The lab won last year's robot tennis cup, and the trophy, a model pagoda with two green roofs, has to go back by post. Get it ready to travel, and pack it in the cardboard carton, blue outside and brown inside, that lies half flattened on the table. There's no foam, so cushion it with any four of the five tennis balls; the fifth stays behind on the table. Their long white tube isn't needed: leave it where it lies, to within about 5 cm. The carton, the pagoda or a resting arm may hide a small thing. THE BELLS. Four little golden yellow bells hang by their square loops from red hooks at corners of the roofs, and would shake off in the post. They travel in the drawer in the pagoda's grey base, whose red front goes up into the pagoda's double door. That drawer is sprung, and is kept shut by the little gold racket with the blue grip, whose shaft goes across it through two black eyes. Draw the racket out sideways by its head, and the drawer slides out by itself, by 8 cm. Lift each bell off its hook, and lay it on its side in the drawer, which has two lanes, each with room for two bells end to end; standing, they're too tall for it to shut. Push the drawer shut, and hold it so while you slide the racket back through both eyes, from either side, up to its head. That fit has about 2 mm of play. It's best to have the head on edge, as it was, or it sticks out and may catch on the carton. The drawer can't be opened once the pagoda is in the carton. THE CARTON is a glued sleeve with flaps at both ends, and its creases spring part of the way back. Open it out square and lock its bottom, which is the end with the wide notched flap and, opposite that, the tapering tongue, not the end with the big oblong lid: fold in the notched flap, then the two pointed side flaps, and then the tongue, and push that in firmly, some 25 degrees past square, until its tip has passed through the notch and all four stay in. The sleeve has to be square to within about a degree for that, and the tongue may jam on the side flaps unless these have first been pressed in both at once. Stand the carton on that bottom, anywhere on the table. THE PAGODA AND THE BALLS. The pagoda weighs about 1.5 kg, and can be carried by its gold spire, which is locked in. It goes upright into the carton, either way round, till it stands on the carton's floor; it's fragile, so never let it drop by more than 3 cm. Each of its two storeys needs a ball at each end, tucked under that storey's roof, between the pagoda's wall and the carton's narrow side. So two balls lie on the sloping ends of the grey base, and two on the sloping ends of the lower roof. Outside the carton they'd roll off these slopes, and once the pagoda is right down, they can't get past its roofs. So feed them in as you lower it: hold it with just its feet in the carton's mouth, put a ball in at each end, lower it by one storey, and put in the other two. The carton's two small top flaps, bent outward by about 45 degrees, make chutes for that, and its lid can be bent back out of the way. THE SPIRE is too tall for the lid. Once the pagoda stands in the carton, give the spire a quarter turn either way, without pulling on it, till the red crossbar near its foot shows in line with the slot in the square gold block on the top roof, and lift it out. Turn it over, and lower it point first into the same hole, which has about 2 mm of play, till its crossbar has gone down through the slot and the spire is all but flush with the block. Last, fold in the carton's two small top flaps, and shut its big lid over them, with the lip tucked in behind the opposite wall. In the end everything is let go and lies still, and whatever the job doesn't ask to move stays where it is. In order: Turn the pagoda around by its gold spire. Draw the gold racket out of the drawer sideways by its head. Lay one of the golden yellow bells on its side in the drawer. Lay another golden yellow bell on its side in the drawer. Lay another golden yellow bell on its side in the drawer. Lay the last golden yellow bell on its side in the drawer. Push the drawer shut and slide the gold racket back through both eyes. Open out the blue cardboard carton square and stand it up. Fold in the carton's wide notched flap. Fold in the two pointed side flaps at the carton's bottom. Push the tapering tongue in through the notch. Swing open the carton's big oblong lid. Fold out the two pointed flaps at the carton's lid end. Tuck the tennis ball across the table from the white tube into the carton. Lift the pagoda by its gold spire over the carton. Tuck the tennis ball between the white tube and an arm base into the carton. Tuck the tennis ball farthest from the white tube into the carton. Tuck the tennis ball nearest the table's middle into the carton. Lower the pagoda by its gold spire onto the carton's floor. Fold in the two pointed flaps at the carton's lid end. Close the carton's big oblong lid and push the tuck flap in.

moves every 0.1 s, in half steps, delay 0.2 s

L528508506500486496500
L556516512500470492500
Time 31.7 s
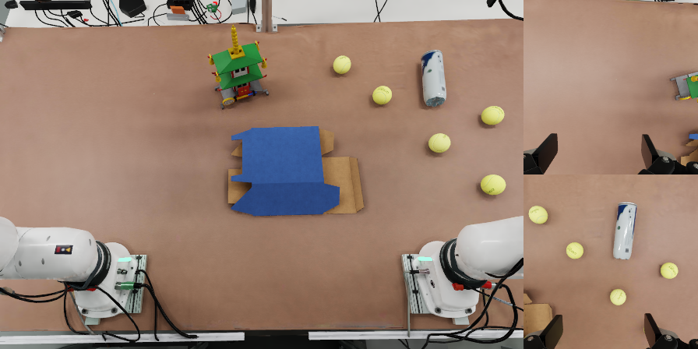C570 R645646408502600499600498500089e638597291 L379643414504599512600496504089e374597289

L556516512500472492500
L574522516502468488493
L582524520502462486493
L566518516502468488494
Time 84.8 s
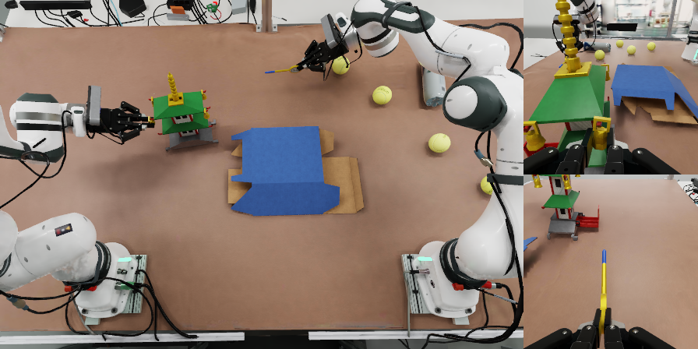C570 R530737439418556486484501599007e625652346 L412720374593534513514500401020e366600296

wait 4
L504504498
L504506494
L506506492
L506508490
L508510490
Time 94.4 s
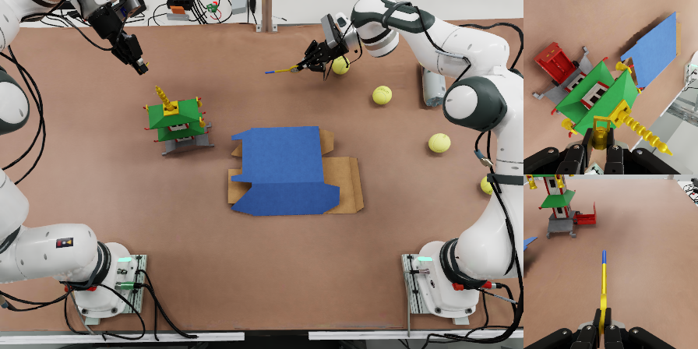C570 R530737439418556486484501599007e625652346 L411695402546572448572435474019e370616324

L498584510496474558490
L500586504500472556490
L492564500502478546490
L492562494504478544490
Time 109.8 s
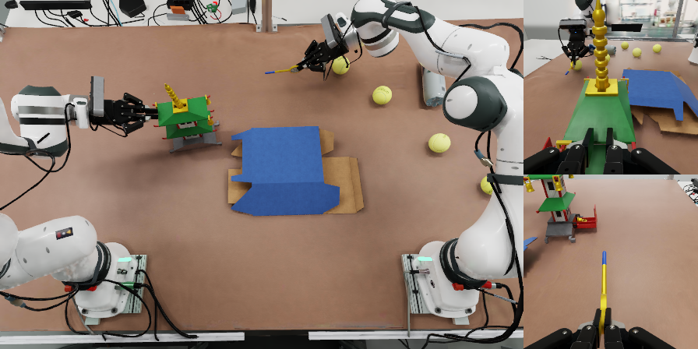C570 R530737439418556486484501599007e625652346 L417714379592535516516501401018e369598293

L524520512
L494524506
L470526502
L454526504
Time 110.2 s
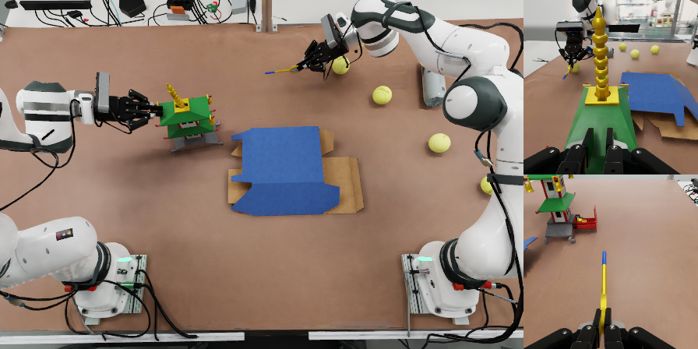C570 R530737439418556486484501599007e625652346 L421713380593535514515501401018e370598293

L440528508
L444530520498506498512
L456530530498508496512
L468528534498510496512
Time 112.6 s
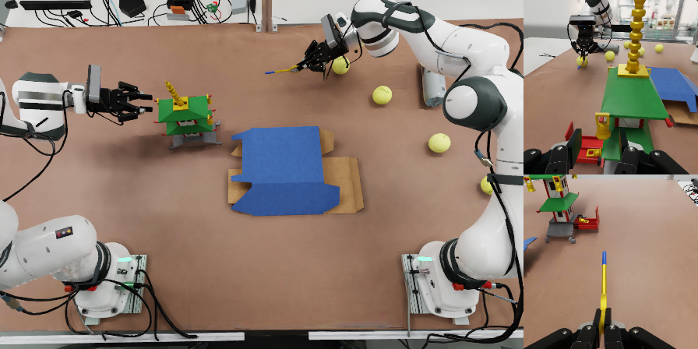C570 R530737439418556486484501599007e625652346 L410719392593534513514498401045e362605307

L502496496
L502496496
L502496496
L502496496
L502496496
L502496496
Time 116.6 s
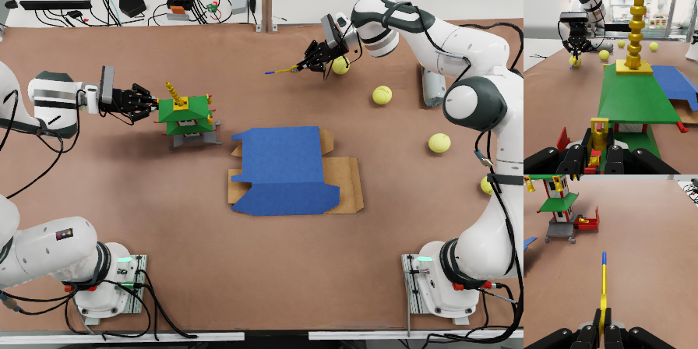C570 R530737439418556486484501599007e625652346 L417723393594533509509499400019e362607311

L498494494500500502481
L498494494
L498494494
L500494494
L500494494
L500496492
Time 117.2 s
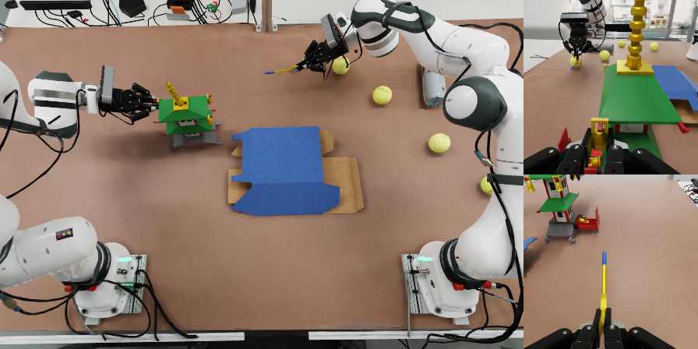C570 R530737439418556486484501599007e625652346 L417723393594533509509500400019e362607311

L500498492
L500500492
L500502492
L500502496
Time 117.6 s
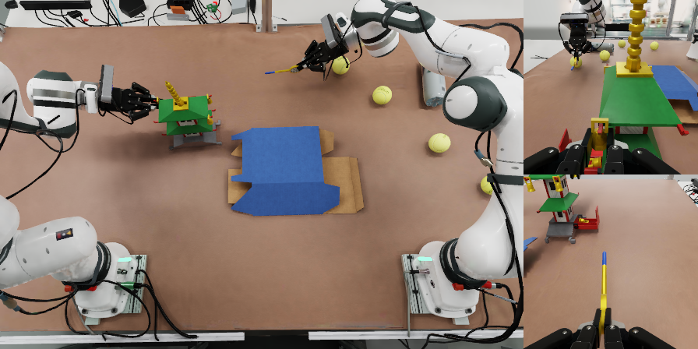C570 R530737439418556486484501599007e625652346 L417722393594534509509501400019e363607310

hold
hold
hold
hold
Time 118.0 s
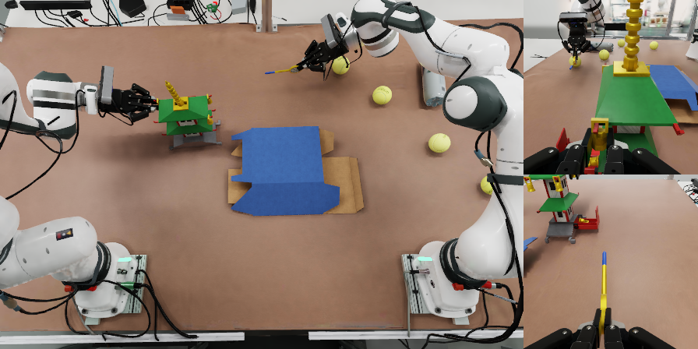C570 R530737439418556486484501599007e625652346 L417722392594534509510500400019e363607310

L498498502
L494498504
L492498504
L490496504
L490496504
L490496504
L492498504
L492498504
L492498504
L492500504
L494500502
L498500500
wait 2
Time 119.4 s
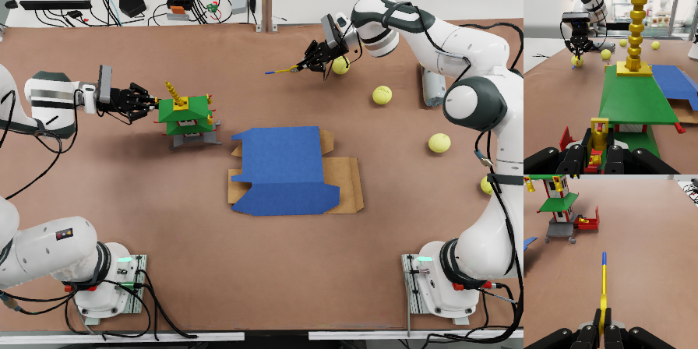C570 R530737439418556486484501599007e625652346 L416722393593534510511500401020e363606310

hold
L500500496
L496500496
L494500498
L490498498
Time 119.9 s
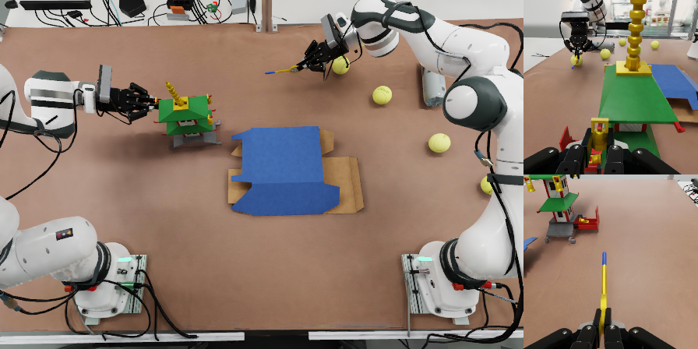C570 R530737439418556486484501599007e625652346 L416722393593535509510500400020e363606310

L488498500
L486498500
L484496498
L484496498
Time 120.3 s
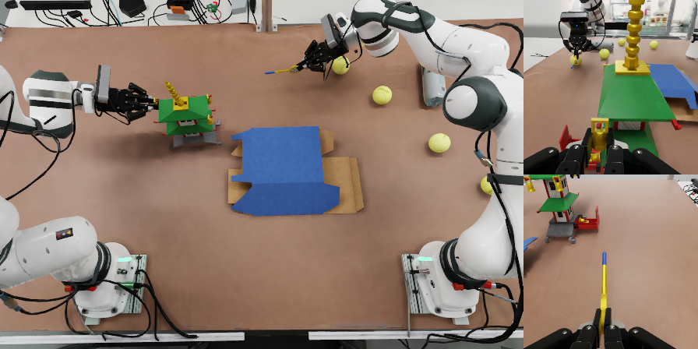C570 R530737439418556486484501599007e625652346 L414722392593535509509500400020e362606310

L482494498
L482492498
L482492498
L488492498
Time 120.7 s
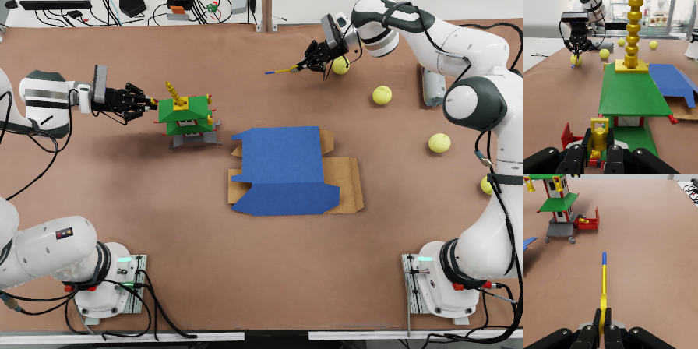C570 R530737439418556486484501599007e625652346 L412722392593534509509500400020e362606309

L494494498
L498494498
L500496498
L500496498
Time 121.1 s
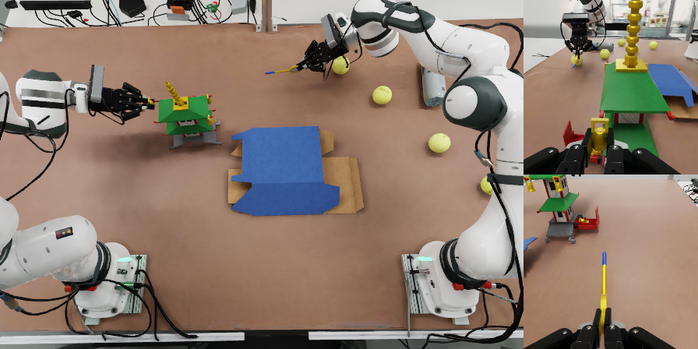C570 R530737439418556486484501599007e625652346 L410721392594534509509500400020e361606309

L500496498
L498496498
hold
hold
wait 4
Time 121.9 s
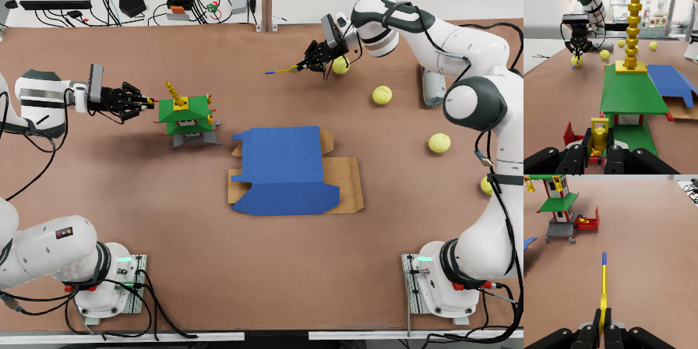C570 R530737439418556486484501599007e625652346 L410720392594534509509500400020e361606309

L482496496
L464490494
L454470496496500500490
L452452502492500500490
L466446514478504504490
L478446524466506510490
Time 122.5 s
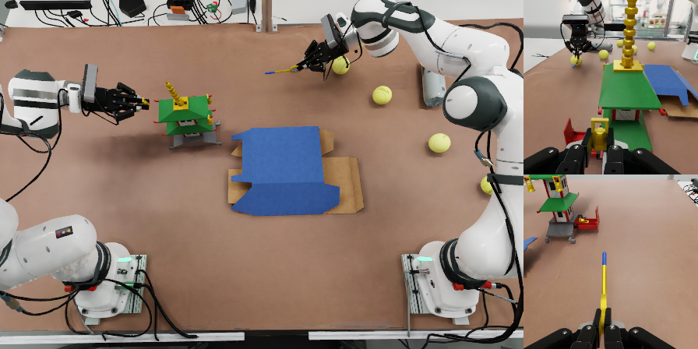C570 R530737439418556486484501599007e625652346 L405719391594534508509498400020e360606308

L490452532458508514490
L496458538456508514490
L502464542454508516490
L504470544454506518490
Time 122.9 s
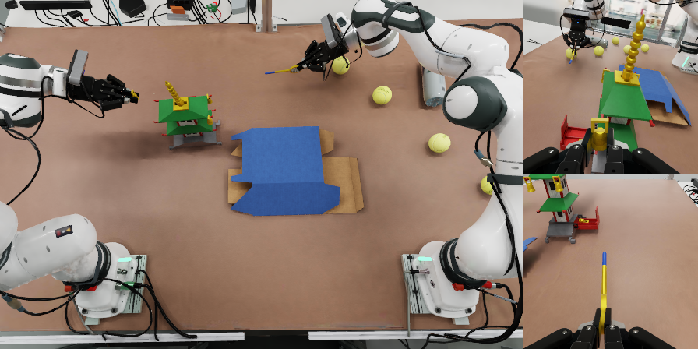C570 R530737439418556486484501599007e625652346 L400710392592539499507481402020e361604305

L506476546454506520490
L506482550454506520490
L508488552454504520490
L510492556454504522490
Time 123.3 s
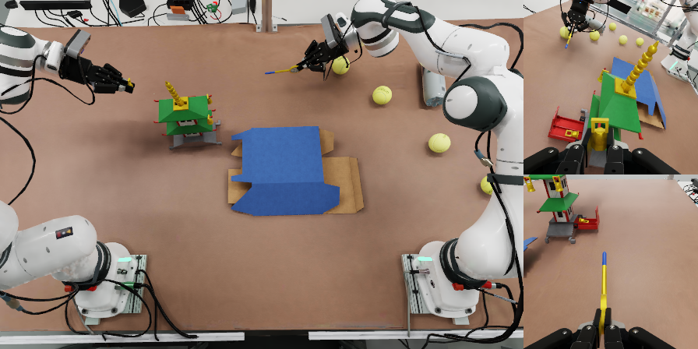C570 R530737439418556486484501599007e625652346 L400702395587547487509458409020e362605306

L512496558456502524490
L516498558456502526490
L518498558458500528490
L522500558460500530490
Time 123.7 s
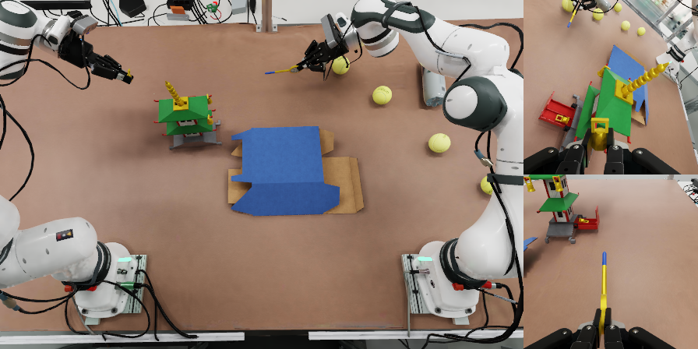C570 R530737439418556486484501599007e625652346 L400697399580554475516440422020e362607311

L524502558464498532490
L526504558464496534490
L530508556466496536490
L532512556468494536490
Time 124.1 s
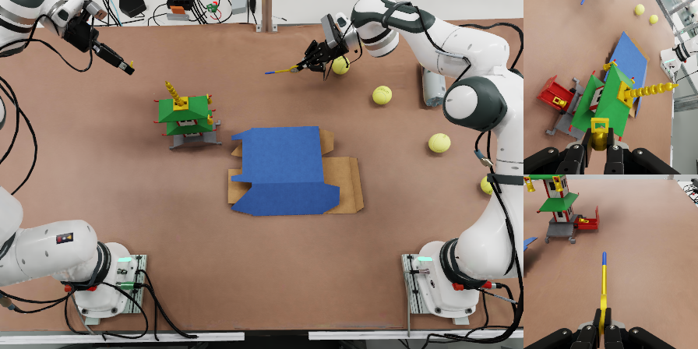C570 R530737439418556486484501599007e625652346 L402694403571561465530429437020e364611317

L536518556470492538490
L538522554472492538490
L542528552474490540490
L546530550478490540490
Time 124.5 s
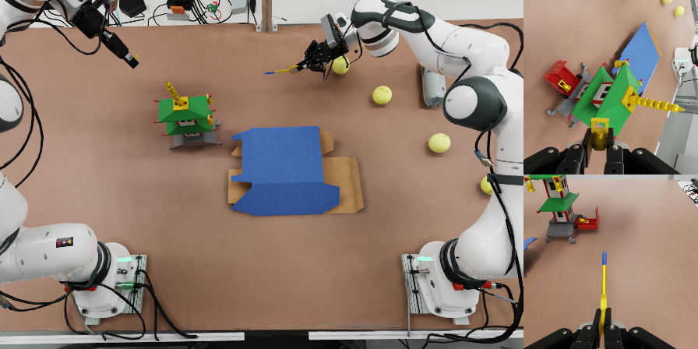C570 R530737439418556486484501599007e625652346 L405692408559568457549427452020e367616323

L550538546480488540490
L552542542482488542490
L556550536484486542490
L558556532486484542490
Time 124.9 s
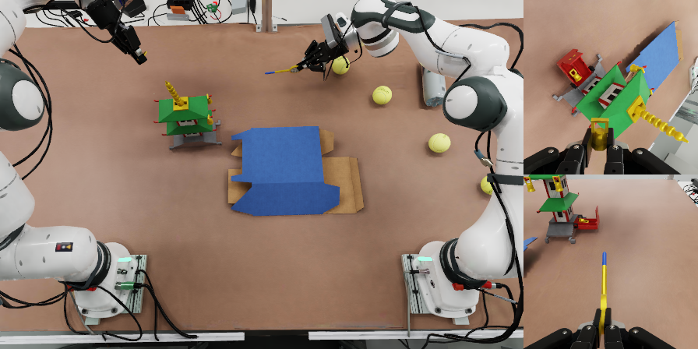C570 R530737439418556486484501599007e625652346 L410693411547575453569436466020e372621329

L562566526490482542490
L564574522492482544490
L568586516496480542490
L572598512500480542490
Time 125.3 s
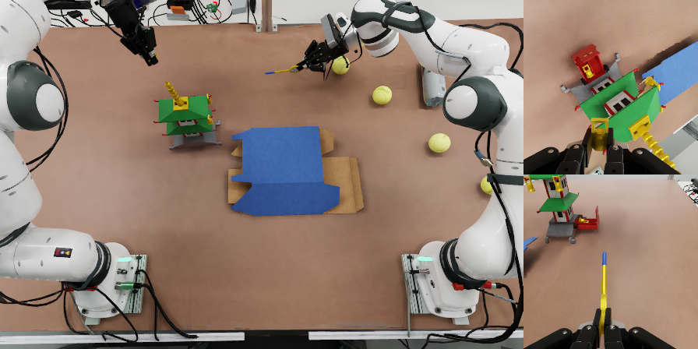C570 R530737439418556486484501599007e625652346 L416698413533580450585452479020e379625332

L558582512502486528490
L554588500504488524490
L548594492504486524490
L546598486504486524490
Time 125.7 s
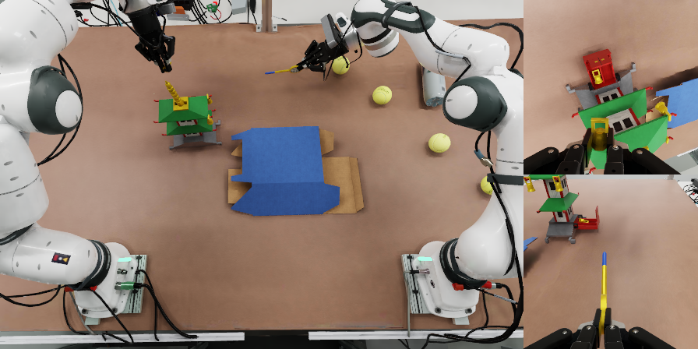C570 R530737439418556486484501599007e625652346 L424707413521585452595471490020e386627333

L550602474504486524490
L550604466506488522490
L548602464506488520490
L538582468506492516490
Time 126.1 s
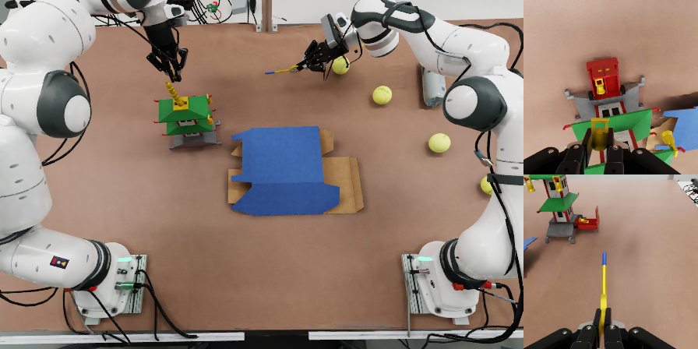C570 R530737439418556486484501599007e625652346 L429718411513588454599484499020e390627332

L530568468506494512490
L524558470506494508490
L522552472506496506490
L520546472506496506490
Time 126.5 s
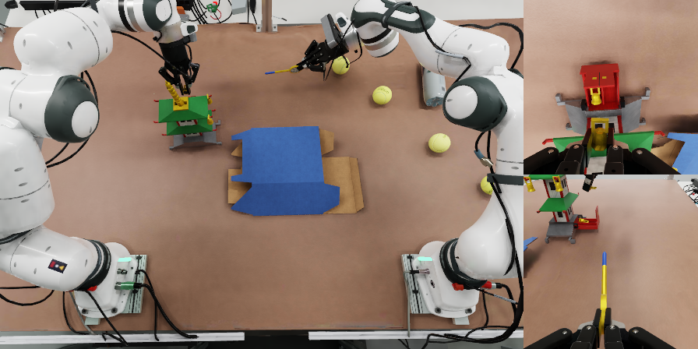C570 R530737439418556486484501599007e625652346 L434729407508589456600494505020e394627330

L518542476504498506490
L518538478504500504490
L518534482504500504490
L518534484
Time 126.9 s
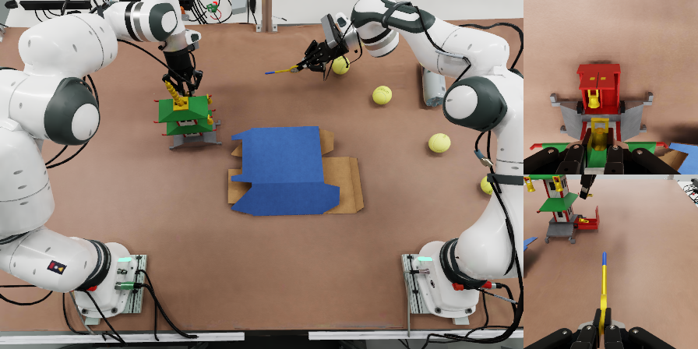C570 R530737439418556486484501599007e625652346 L435734404506590457600498509020e396626329

L518532484506500502490
L518532484
L516528486
L514522488
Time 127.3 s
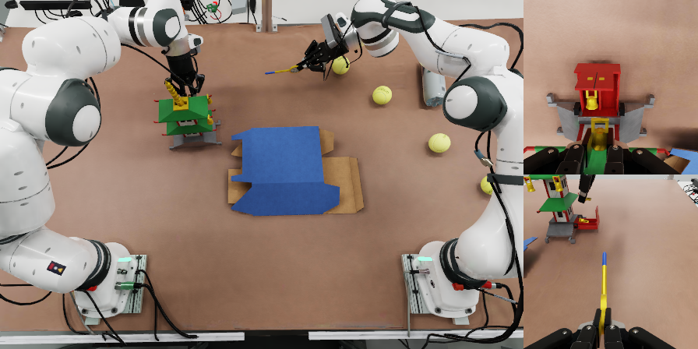C570 R530737439418556486484501599007e625652346 L436737403505591458599499510020e397625329

L512518490
L512516492
L512516494
L512516492
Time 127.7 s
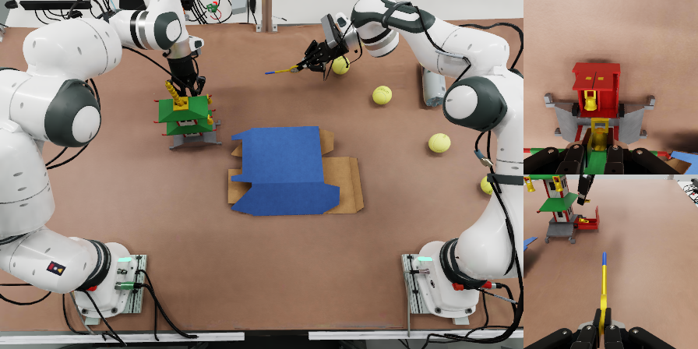C570 R530737439418556486484501599007e625652346 L436738402505591459599500511020e397625328

L508510494
L504506498
hold
hold
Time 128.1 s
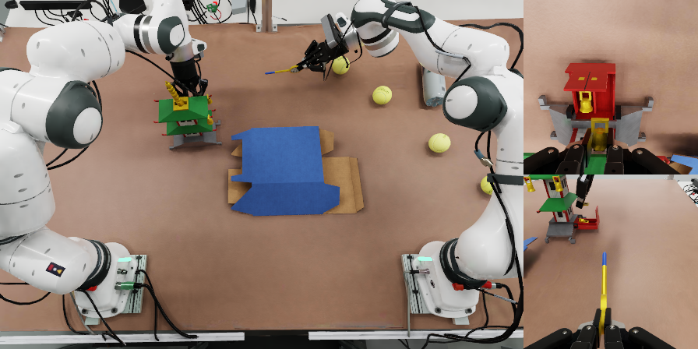C570 R530737439418556486484501599007e625652346 L438740401504591460600500510020e398625327

hold
hold
hold
hold
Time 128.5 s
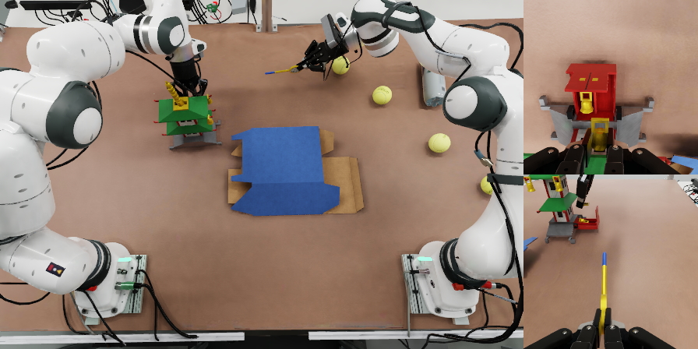C570 R530737439418556486484501599007e625652346 L438740401504592460600500510020e398625327

hold
L502516492
L504530486498500500490
L504542480
L506548478
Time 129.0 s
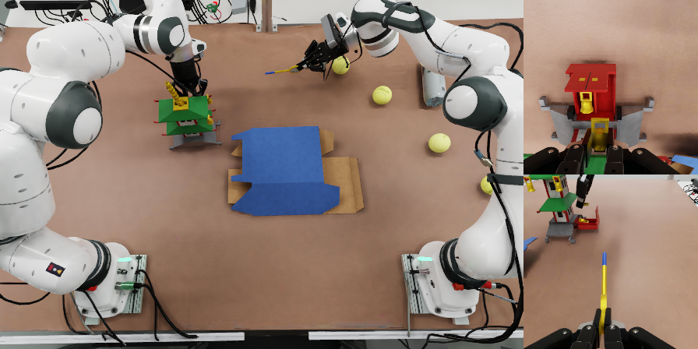C570 R530737439418556486484501599007e625652346 L437740401504592460600500509020e398625327

L510544482
L512538486
L512534492
L512528496
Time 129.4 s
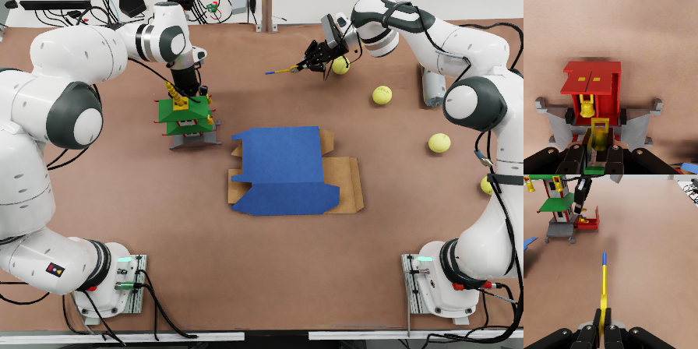C570 R530737439418556486484501599007e625652346 L437745398503591460600501509020e398625327

L512528498
L514530498
L514532500
L514534500
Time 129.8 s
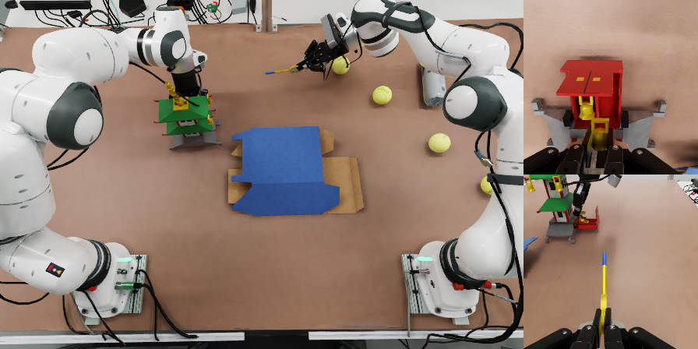C570 R530737439418556486484501599007e625652346 L436748397503591460600501509020e399625327

L514530500
L516526502
L516522502
L516518504
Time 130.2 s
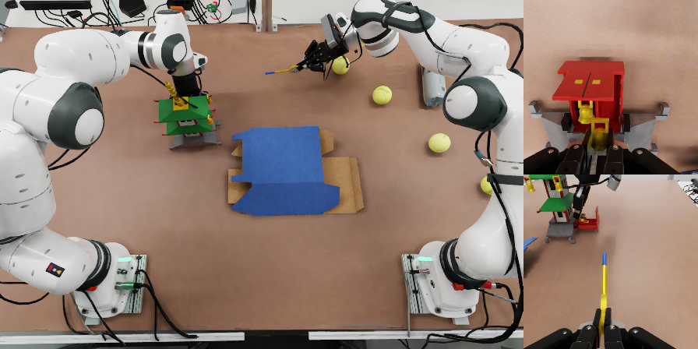C570 R530737439418556486484501599007e625652346 L436750396503592460600501509020e399625327

L516516504
L516516504
L514516504498500498514
L512512506
L508506508
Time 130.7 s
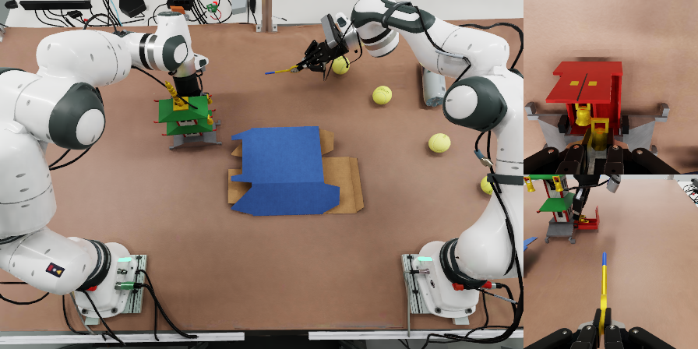C570 R530737439418556486484501599007e625652346 L437751396503591460600501508020e399626328

L508506506498498498496
L506504504498498500490
L504504502498498500491
L496504500
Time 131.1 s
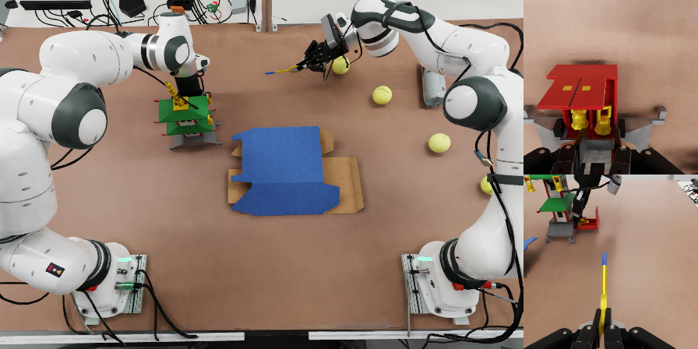C570 R530737439418556486484501599007e625652346 L438752396503592460600500508028e399627328

L494504498
L494504498
L494504498
L494504498
L494504498
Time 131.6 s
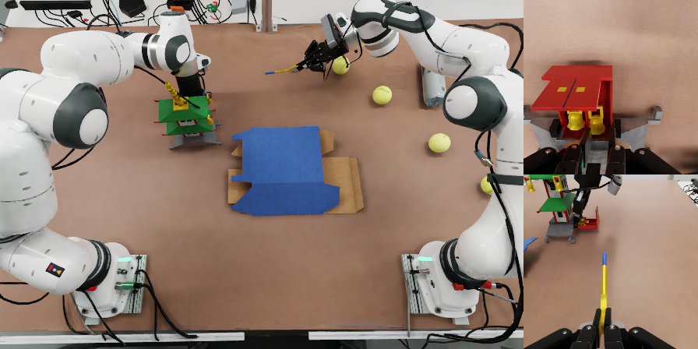C570 R530737439418556486484501599007e625652346 L439752397504591460600500508023e400627329

L494504498
L494504498
L494504498
L494504498
L494504498
L494504498
L494504498
L494504498
L494504498
L494504498
L494504498
L494504498
L494504498
L494504498
L494504498
L494504498
L494486502
L494466506
L492434520
L490402534500498506500
L486380540500494520500
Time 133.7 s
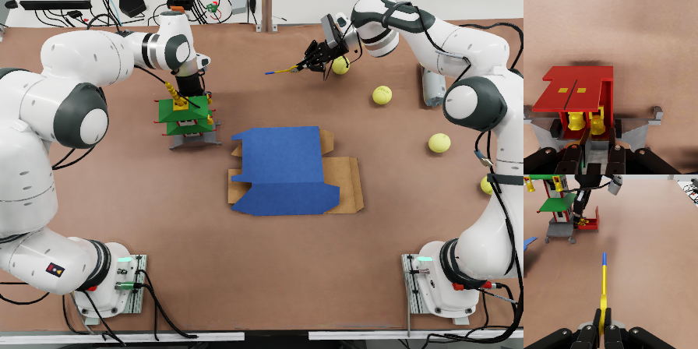C570 R530737439418556486484501599007e625652346 L439751397504591459600500509023e399627329

L480370540500488534500
L476374534502486548500
L476382532506486556500
L482396528510486558500
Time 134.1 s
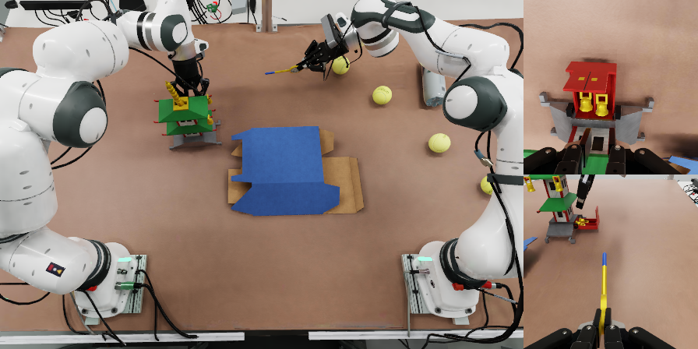C570 R530737439418556486484501599007e625652346 L438738402500590457599506513023e399628329

L486406526512486560500
L490416522516486560505
L492418520518486558505
L496422514522486558506
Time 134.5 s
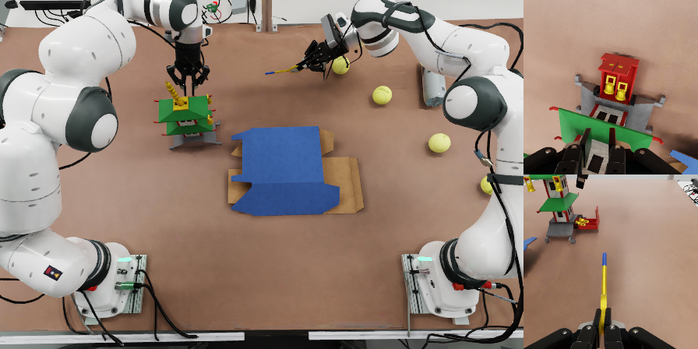C570 R530737439418556486484501599007e625652346 L437723404482588457593529520023e404630329

L498422510526486556500
L504426504530486556500
L508428500532486554500
L512432494536488552500
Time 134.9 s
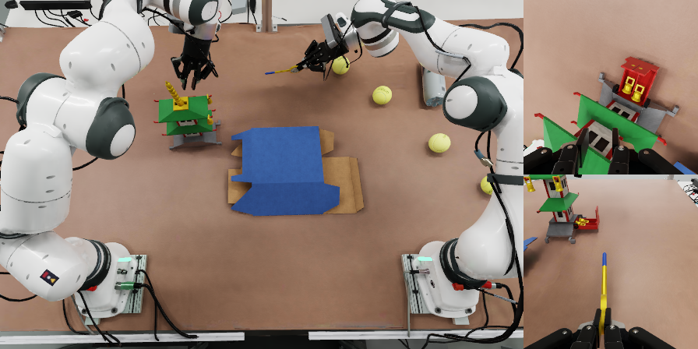C570 R530737439418556486484501599007e625652346 L438715404463584461582549530029e411634328

L512436490538488552500
L516440484540488550500
L516442480542488548500
L520448478544490546500
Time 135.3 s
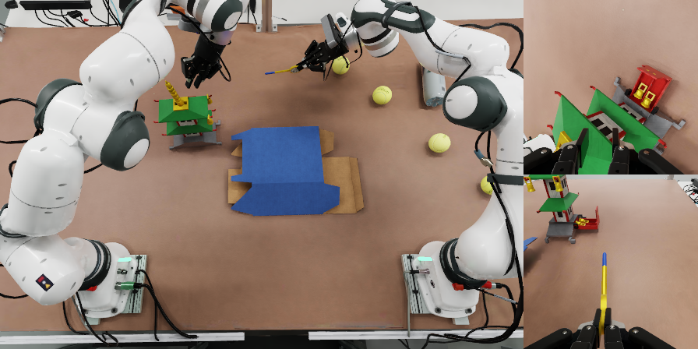C570 R530737439418556486484501599007e625652346 L443710401447579469567561542030e419636324

L520450474546490544500
L522456470548492542506
L522462466550492540506
L520468462552492538507
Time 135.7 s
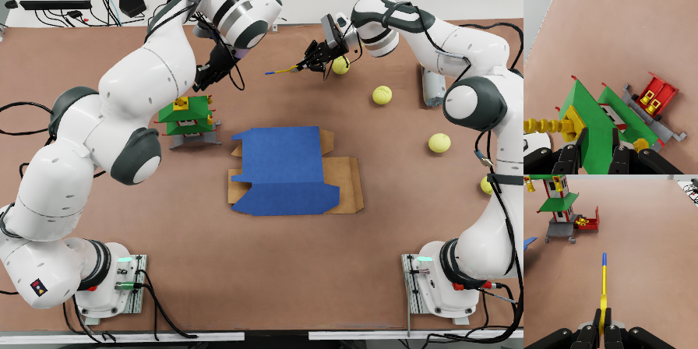C570 R530737439418556486484501599007e625652346 L449707396434572480552564557030e426637318

L518472460552492536500
L518476460554494534500
L518480460554496532500
L518486462556498530500
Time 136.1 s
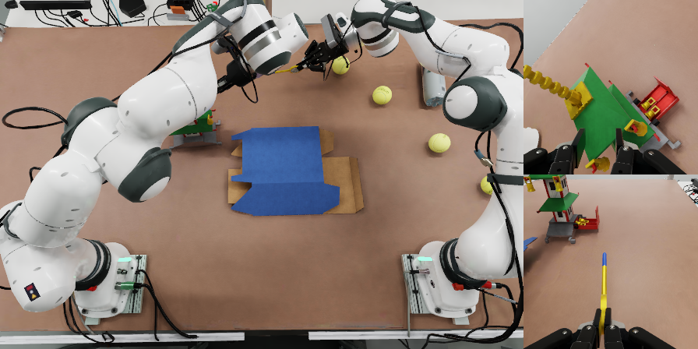C570 R530737439418556486484501599007e625652346 L457707388423564492539557572037e432638311

L520490464558498528500
L518498468560500524500
L516502474558502522500
L506494490544504516500
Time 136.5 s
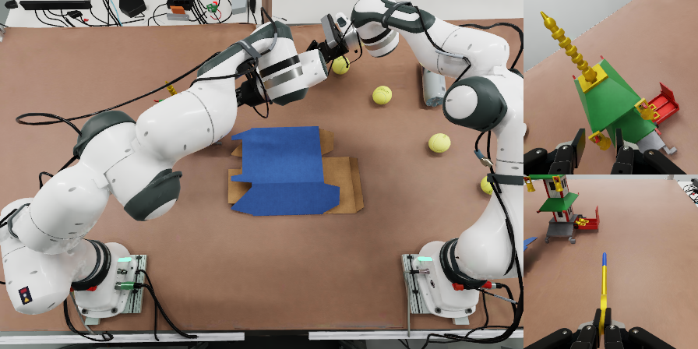C570 R530737439418556486484501599007e625652346 L463710380416554503530542585037e438639304

L500494498542504514506
L498494506542504510506
L496494506542504510505
L494488508532506508500
